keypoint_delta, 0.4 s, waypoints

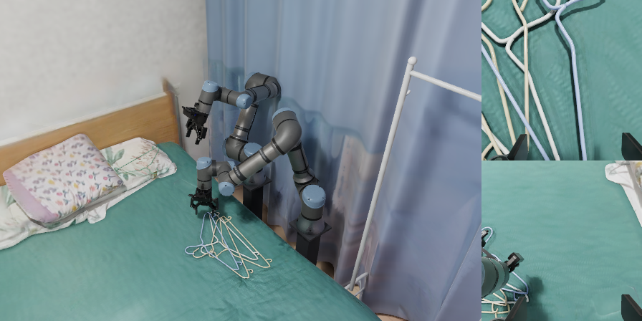R -256 1185 1830, -35 90 -27, -60 1 80, 88. L -191 1523 1626, -2 98 -20, -99 0 14, 88. Camera 1598, 0 58 81, 100 0 0

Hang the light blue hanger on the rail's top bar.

L500503503499499502499499500
